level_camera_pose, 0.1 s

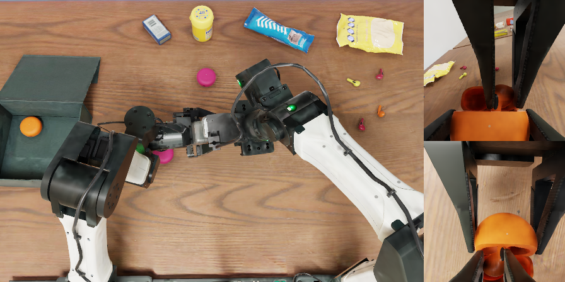R 54 760 283, -35 91 22, -13 -27 95, 15. L 37 779 295, 99 0 11, 10 25 -96, 49. Camera 906, 1 94 33, 100 -1 0
R513690321465591522487473595015 L509695324599500511510525404049

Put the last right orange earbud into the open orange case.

R514690321465591521487473595029 L509695324599500511510524404038
